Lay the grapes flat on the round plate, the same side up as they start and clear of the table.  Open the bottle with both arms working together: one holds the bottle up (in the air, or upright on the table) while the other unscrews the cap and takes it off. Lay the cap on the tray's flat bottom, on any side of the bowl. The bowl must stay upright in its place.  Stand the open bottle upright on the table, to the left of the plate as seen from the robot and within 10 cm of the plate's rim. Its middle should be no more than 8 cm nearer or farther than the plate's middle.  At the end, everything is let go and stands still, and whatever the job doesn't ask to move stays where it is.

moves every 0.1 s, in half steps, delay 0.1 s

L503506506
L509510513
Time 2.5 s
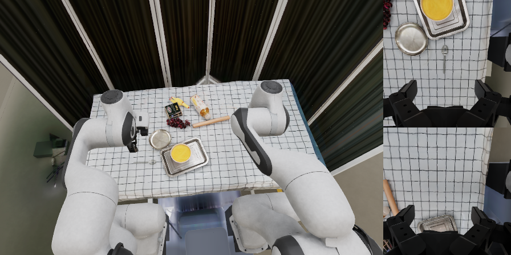C562 R558719356498600499504499400085e567633239 L434717347498600500507500400085e442633230

L518522528500504500500
L529536541
L539550556498506500500
L547558564496508498500
L552562571494506498500
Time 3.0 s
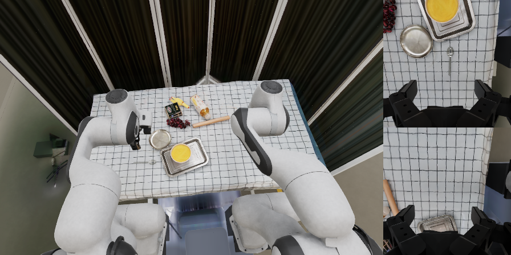C562 R558719356498600499504499400085e567633239 L437722354498600502503502400085e442631236

L554562575494506498500
L554562577494506498500
L554562579494504498500
L554562579496504498500
L554562579496504498500
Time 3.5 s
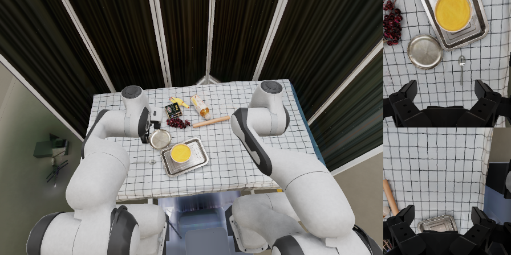C562 R558719356498600499504499400085e567633239 L445732366498600502497502400085e441626253

L554564579496504498500
L554564579494504498500
L554564579496504498500
L553564581496504498500
L553566581496506498500
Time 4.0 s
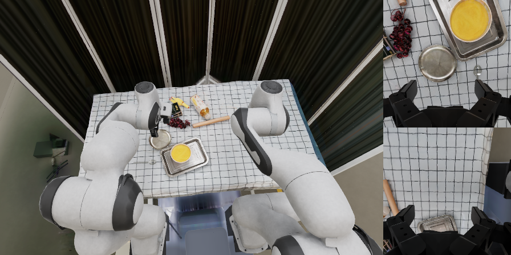C562 R558719356498600499504499400085e567633239 L453740377499600502493502400085e442625270

L551566581496506500500
L549566580496506500500
L549566580496506502500
L547568582498506502500
L547568582498506504500
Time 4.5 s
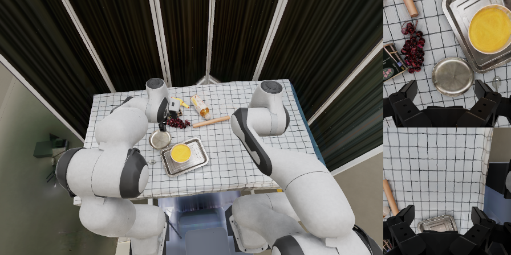C562 R558719356498600499504499400085e567633239 L461750390501600501488501401085e443628288

L545572580498506504500
L543574580498506502500
L540574574498506502500
L536572567500506502500
L531566559500506502500
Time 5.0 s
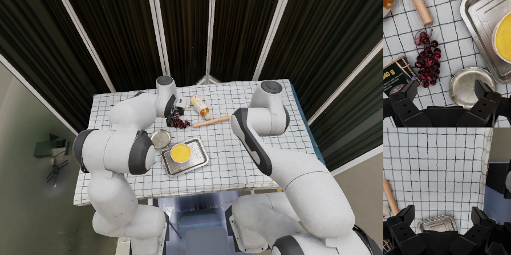C562 R558719356498600499504499400085e567633239 L469761401501600500483500401085e445635304

L526560550500506502500
L521552540500506502500
L517546534500506504500
L514540527500506504500
L512536523500506502500
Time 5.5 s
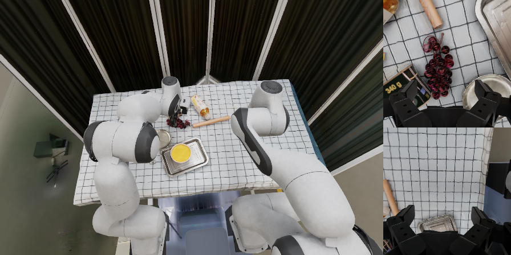C562 R558719356498600499504499400085e567633239 L473770408501600500479500402085e446641313

L510534521500506502500
L506532519500506502500
L505532516500508502500
L505532514502508502500
L505530512502508502500
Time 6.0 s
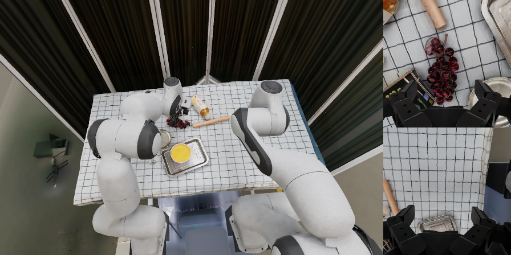C562 R558719356498600499504499400085e567633239 L474774410501600500478500403085e447644317

L505530510500508502500
L503524508500508502500
L503520508500506502500
L503516508500506502500
L503512508
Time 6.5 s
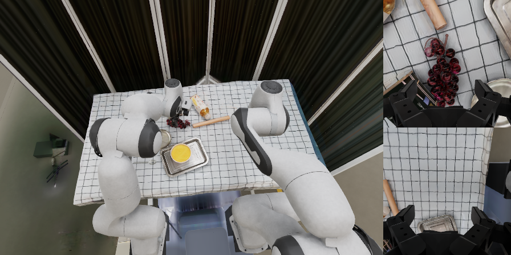C562 R558719356498600499504499400085e567633239 L474776410501600500476500403085e447645319

L503512508
L501512508
L501512506
L502508504
L500504502
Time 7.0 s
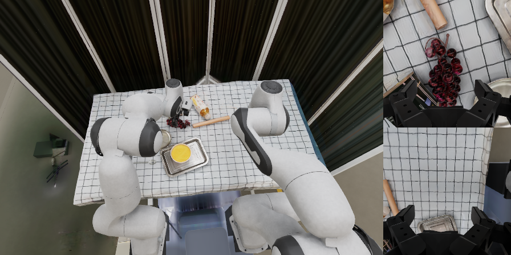C562 R558719356498600499504499400085e567633239 L474778411500600500474500403085e447646319

hold
hold
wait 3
L498506498500500500493
L498516498500498500493
L496530498500498500495
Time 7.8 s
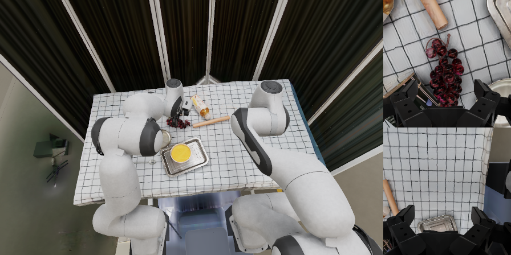C562 R558719356498600499504499400085e567633239 L475778411500600500474500404080e447647320

L496542498
L494546498
L494544498
L494538499
L496532502
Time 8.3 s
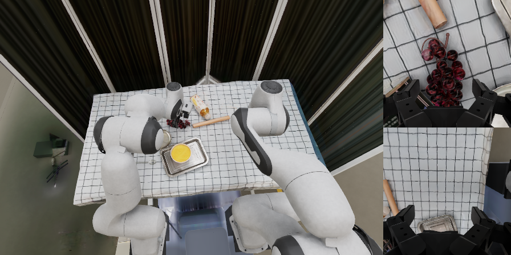C562 R558719356498600499504499400085e567633239 L474785411500600499473499404078e447650323

L496526502
L498522504
L498520504
L498520504
L498520504
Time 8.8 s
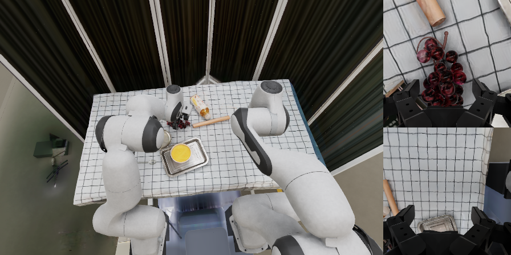C562 R558719356498600499504499400085e567633239 L474789410500600499473499404078e447651325

L498522504
L499516506
L499512506
L499508506
L498504506
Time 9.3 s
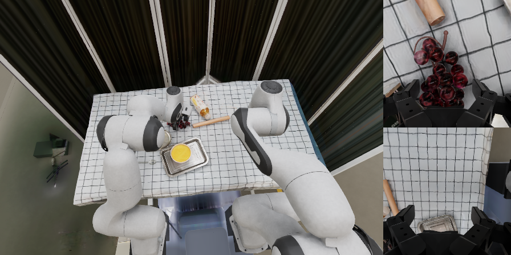C562 R558719356498600499504499400085e567633239 L474791410501600499473499404078e448653326

L498504504
L498504504
L500504502
hold
hold
hold
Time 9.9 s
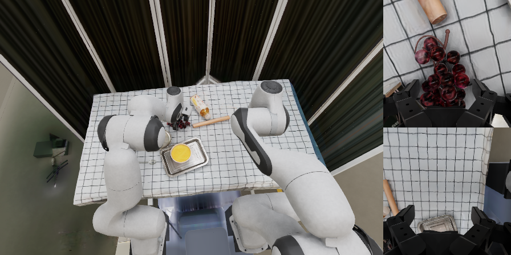C562 R558719356498600499504499400085e567633239 L474792411500600500474500403078e448653326

hold
hold
hold
L498498500500498500460
L498498500500498500460
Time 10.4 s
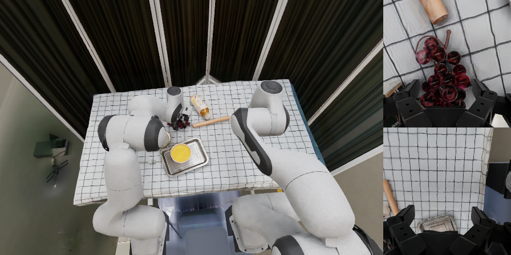C562 R558719356498600499504499400085e567633239 L474792411500600500475500403075e448653326

L500498500500498500460
L500500500500500500460
L500500498500500500460
L500502496500500500460
L500502496500500500460
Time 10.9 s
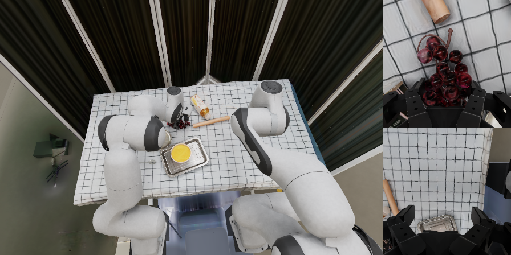C562 R558719356498600499504499400085e567633239 L474791411500600500475500403056e448653326

L500502496500500500460
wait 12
L500490496
L500480496
L500458496
L498438496
L493406491
L485382483
L467386463
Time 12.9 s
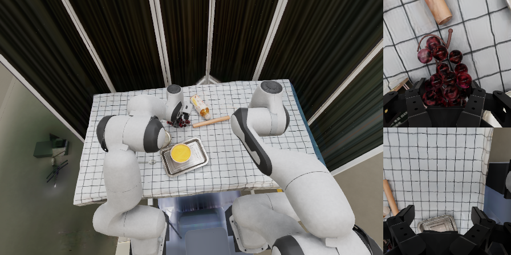C562 R558719356498600499504499400085e567633239 L474785412499600502475501403056e448650323

L451398444
L434430428
L425454417494502496490
L421472413494502496490
L423478415497504494490
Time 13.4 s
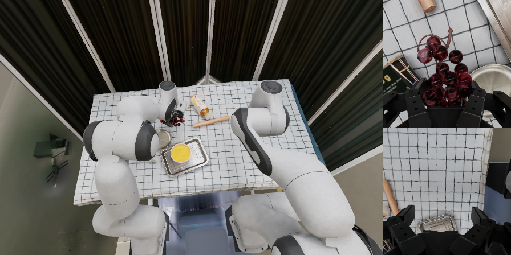C562 R558719356498600499504499400085e567633239 L464774405497600501477500403056e445641313

L426480420499504494490
L426482422501504494490
L434492430501504494490
L439502437502504494490
L456514452502504494490
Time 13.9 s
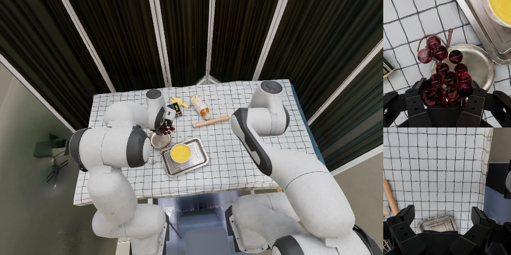C562 R558719356498600499504499400085e567633239 L450775392498600499477499403056e441636306

L467524463
L482526476
L489526489
L494524498
L494524503
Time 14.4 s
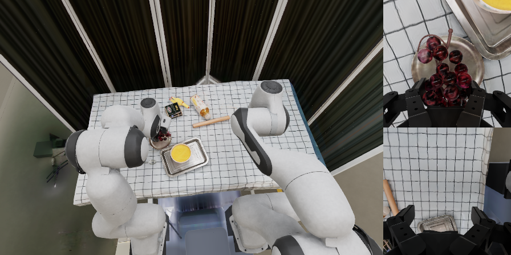C562 R558719356498600499504499400085e567633239 L446781386499600500476500403056e439636306

L494522505
L494520505
L493516507
L493516507
L493514509
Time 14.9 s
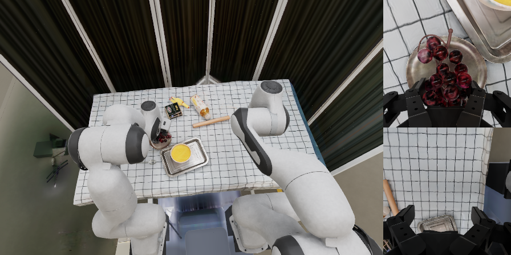C562 R558719356498600499504499400085e567633239 L446786385499600500477500403056e439638309

L493514509
L495510510
L495504512
L495500512
L495496514
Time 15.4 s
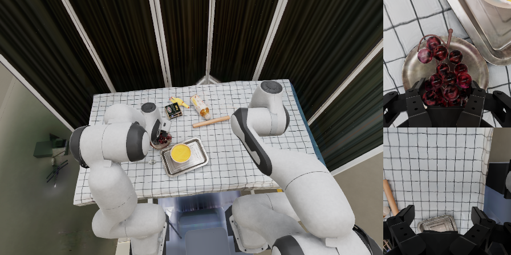C562 R558719356498600499504499400085e567633239 L446788385500600500477500403056e439639311

L493496513
L493496513
L495496512
L495498510
L498500506
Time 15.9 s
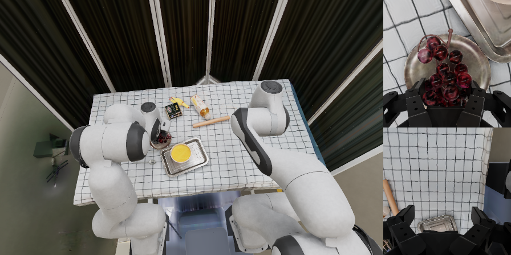C562 R558719356498600499504499400085e567633239 L445788386500600501475501403056e439639311

hold
hold
L502500496
L504498496
L504498496
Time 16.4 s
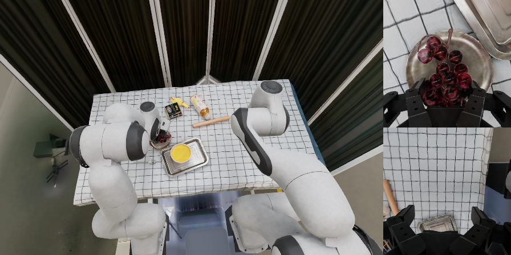C562 R558719356498600499504499400085e567633239 L444788387500600501475501403056e438639311

L504498496
L504498496
hold
hold
hold
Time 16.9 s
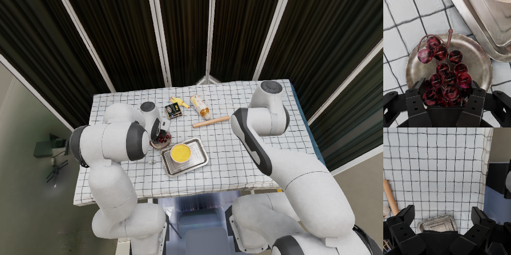C562 R558719356498600499504499400085e567633239 L445788387500600500475501403056e438639311

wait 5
L500496500500498502528
L498496500500498502528
L498496500500498502528
L500496500500498500522
L500488500500498500513
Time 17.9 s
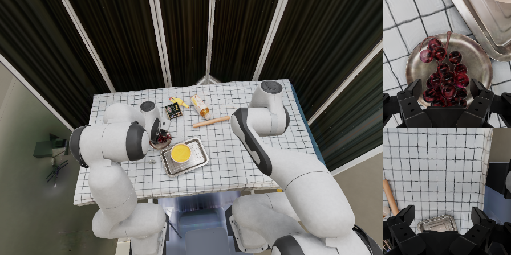C562 R558719356498600499504499400085e567633239 L445788387500600500475500403080e438639311

L500480498500498500505
L500462498
L500446498
L506422501500500500500
L512406503
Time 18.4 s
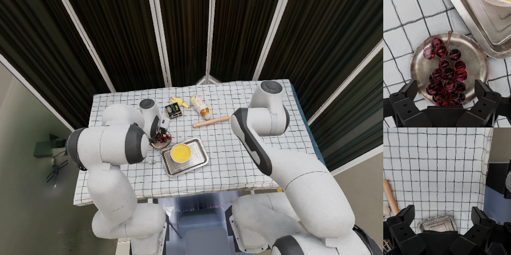C562 R558719356498600499504499400085e567633239 L445782387500600500475500403084e439637307

L531410517502508502500
L546420530504514504500
L563452541504518504500
L570480550503522506500
L574504554503522508500
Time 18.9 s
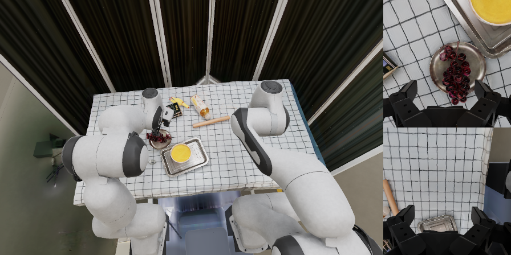C562 R558719356498600499504499400085e567633239 L452767392499600502470502405084e441632299

L573518560503522508500
L575526564503520508500
L575528568503520508500
L574528570503520510500
L576528573503520510500
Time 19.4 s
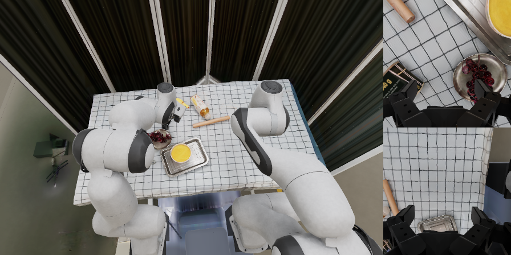C562 R558719356498600499504499400085e567633239 L466766401496600506457503410084e444635304

L576528575503520510500
L578528575505520508500
L576528575505520508500
L576528575505520510500
L576528575505520510500
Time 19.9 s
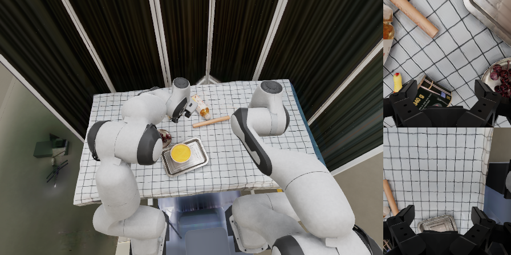C562 R558719356498600499504499400085e567633239 L481767412492599510444504417084e450642314

L578528575505520510500
L580528575505520508500
L578530575505520508500
L574530572505520510500
L568528570505522510500
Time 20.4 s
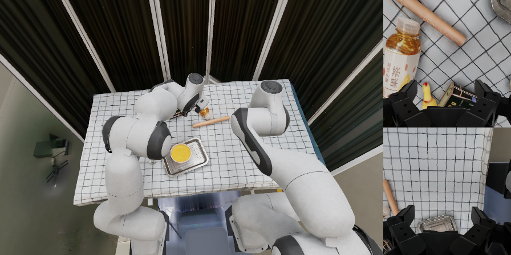C562 R558719356498600499504499400085e567633239 L494768422490599513435503424084e455649320

L559528563505522510500
L551526558505524510500
L542526552505524510500
L536524545505524510500
L529522539505524508500
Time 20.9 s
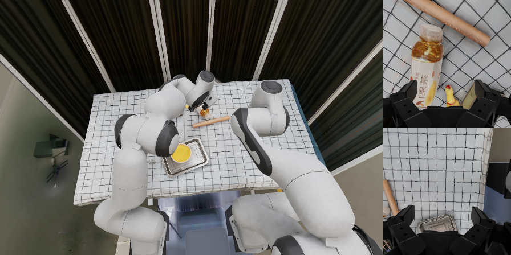C562 R558719356498600499504499400085e567633239 L504769430487598517427502431084e460656326

L525522534505522508500
L521520532505520508500
L520520530503518508500
L520520528503516508500
L520520526503516506500
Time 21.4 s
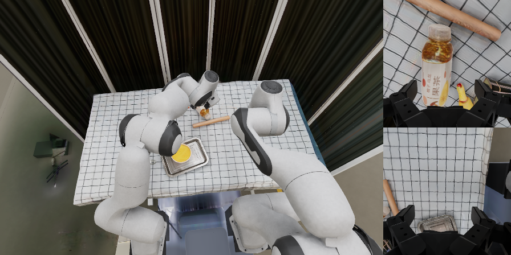C562 R558719356498600499504499400085e567633239 L508770434486597520421502439084e462659328

L520520526505516506500
L520520526505516508500
L516520521503514506500
L512520519503512506500
L507518515502508504500
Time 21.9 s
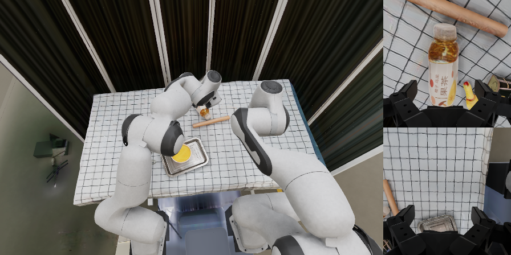C562 R558719356498600499504499400085e567633239 L510770435486596522418501443084e463661329

L503518514502508504500
L503518512502508504500
L503518512502506504500
L503516510502506504500
L503512508
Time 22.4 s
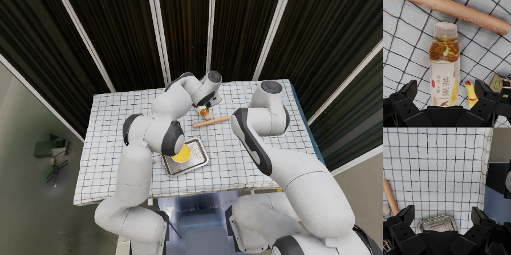C562 R558719356498600499504499400085e567633239 L510771436485596523416500445084e464662329

L503506506
L504500504
L502496502
L500496500
hold
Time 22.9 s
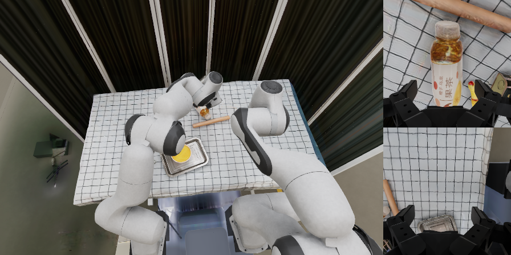C562 R558719356498600499504499400085e567633239 L511772437485596524416500446084e465664330

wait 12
L496508500
L496516502
L491532507
L491546513500502498500
L490556519
L492560521
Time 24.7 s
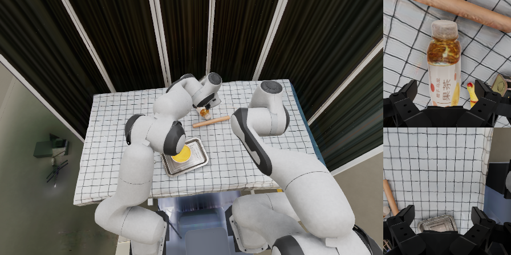C562 R558719356498600499504499400085e567633239 L510775437484596523416499446084e465665331

L494554522
L498548524
L500538526
L502532528
L504526528
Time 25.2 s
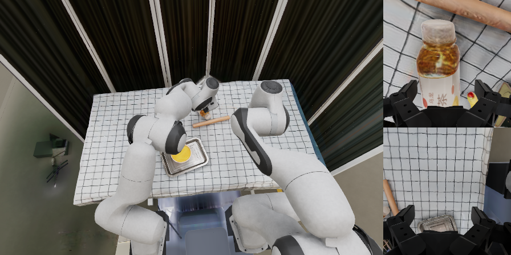C562 R558719356498600499504499400085e567633239 L508784437484596523415499447084e465669333

L504526528
L504524528
L502526528
L502526526
L502526526
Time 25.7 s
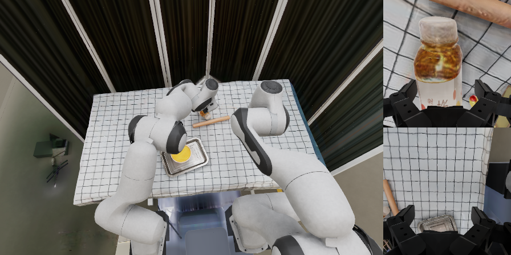C562 R558719356498600499504499400085e567633239 L507787438484596523415499447084e465671334

L502522524
L504516524
L504512522
L504508522
L504508522
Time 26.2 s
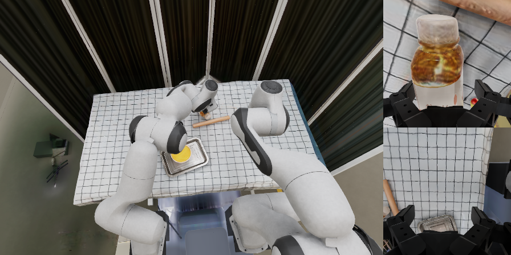C562 R558719356498600499504499400085e567633239 L507789439484596523415499447084e465673335

L504508520
L504508518
L503508512
L503504506
L504502502
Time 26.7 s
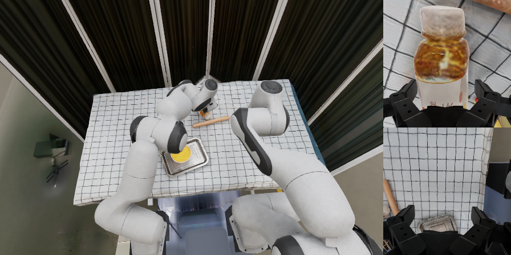C562 R558719356498600499504499400085e567633239 L507790442485596524415500447084e466675336

L504498498
L502496496
L500496496
L498498496
L498498496
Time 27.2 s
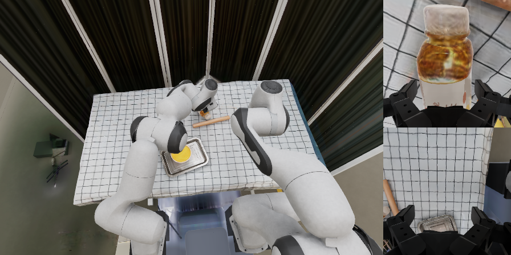C562 R558719356498600499504499400085e567633239 L508790442486596524415500447084e465676336

L498498496
L498498496
L498498496
L498498496
L498498496
L498498496
L498498496
L498498496
L498498496
L498498496
L498498496500502502460
L498498496500502502460
L498498496500500502460
L498498496500500500460
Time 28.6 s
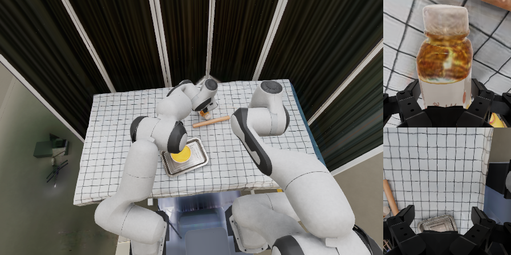C562 R558719356498600499504499400085e567633239 L508790442485596524415500448063e465676336

L498498498500500500460
L498498498500500500460
L500498500500500500460
L500498500500500500460
hold
